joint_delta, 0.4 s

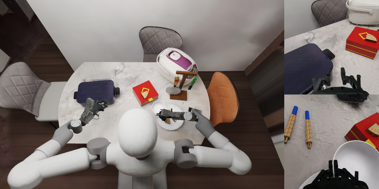R joints -19 76 -7 -124 27 3 38, 314 -126 102, 27 77 -58, 95 -10 30, 3. L joints -40 113 75 -132 -79 -16 -7, 371 283 201, 82 -46 -34, -49 -87 0, 23. Camera -95 -10 1202, 47 1 -88, 0 -100 -1

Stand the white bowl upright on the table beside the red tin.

R876224235456392870590497 L500500500500500500500499
